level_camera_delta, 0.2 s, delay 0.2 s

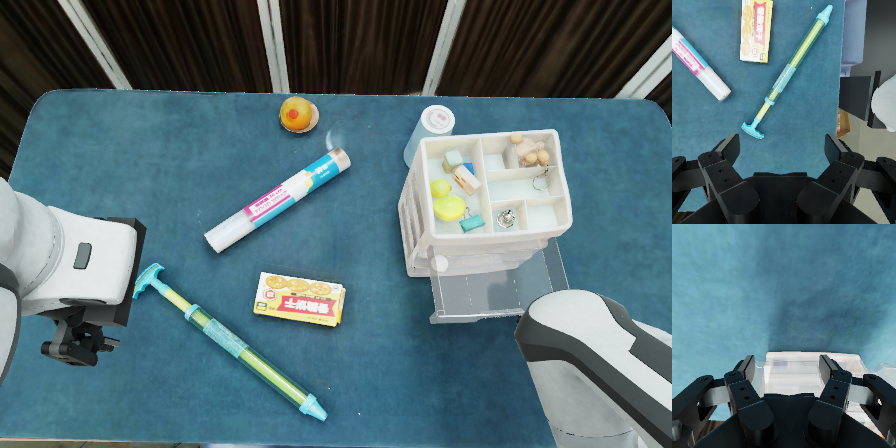R 329 707 112, -6 91 40, -99 0 -14, 66. L -247 534 104, 2 100 -1, -4 -1 -100, 85. Camera 847, 1 94 35, 100 -1 0

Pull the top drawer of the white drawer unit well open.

R503493480501500500519
